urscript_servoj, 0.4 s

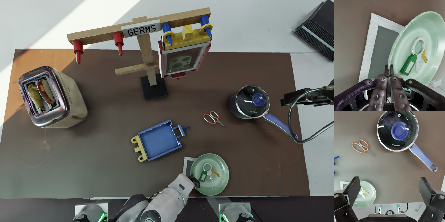R joints 2 -1 1 -88 -3 89 4, 555 -386 369, 1 -5 -100, -1 -100 5, 88. L joints -41 7 -31 -140 -40 176 -37, 251 -130 44, 8 -49 -87, 13 -86 50, 4. Camera 470 4 763, 15 -2 -99, 0 -100 2
servoj([0.0264, -0.0141, 0.0114, -1.5440, -0.0597, 1.5518, 0.0718]) # right
rq_move(0) # right
servoj([-0.7131, 0.1306, -0.5460, -2.4453, -0.6898, 3.0733, -0.6540]) # left
rq_move(244) # left

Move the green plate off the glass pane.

servoj([-0.7290, 0.1078, -0.5214, -2.4493, -0.6504, 3.0523, -0.7078]) # left
rq_move(254) # left
